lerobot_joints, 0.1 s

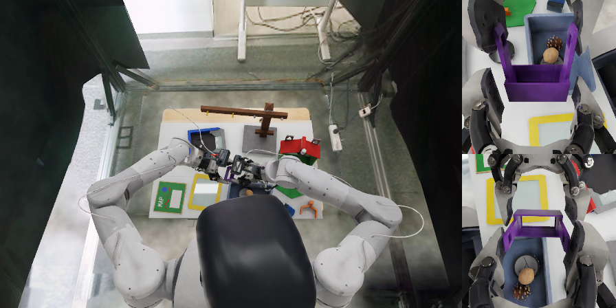R joints -29 -39 10 -113 -23 -13 38, 383 9 202, 20 76 -61, 97 -25 1, 65. L joints 25 -53 3 -76 55 -55 17, 391 31 167, -22 -84 -50, -97 26 0, 81. Camera 29 17 1239, 39 1 -92, 0 -100 -1
{"right_j1.pos": -29.5, "right_j2.pos": -39.3, "right_j3.pos": 9.8, "right_j4.pos": -113.2, "right_j5.pos": -22.7, "right_j6.pos": -12.9, "right_j7.pos": 37.5, "right_grip.pos": 51, "left_j1.pos": 25.0, "left_j2.pos": -52.9, "left_j3.pos": 3.3, "left_j4.pos": -76.0, "left_j5.pos": 55.5, "left_j6.pos": -54.7, "left_j7.pos": 17.3, "left_grip.pos": 64}

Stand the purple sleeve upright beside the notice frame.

{"right_j1.pos": -29.5, "right_j2.pos": -39.3, "right_j3.pos": 9.8, "right_j4.pos": -113.2, "right_j5.pos": -22.7, "right_j6.pos": -12.9, "right_j7.pos": 37.5, "right_grip.pos": 19, "left_j1.pos": 25.0, "left_j2.pos": -52.9, "left_j3.pos": 3.3, "left_j4.pos": -76.0, "left_j5.pos": 55.5, "left_j6.pos": -54.7, "left_j7.pos": 17.3, "left_grip.pos": 67}
